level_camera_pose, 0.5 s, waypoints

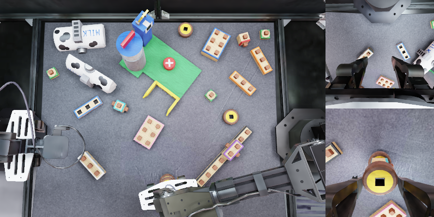R 15 759 -138, 0 100 -1, -97 0 -24, 51. L -313 645 -11, 1 100 0, 1 0 100, 53. Camera 844, 0 99 12, 100 0 0
R504690215500600499403500476051 L422661247501600500501500600053

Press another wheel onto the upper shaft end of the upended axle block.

R504689215498600499403498475011 L422661247501600500501500600054
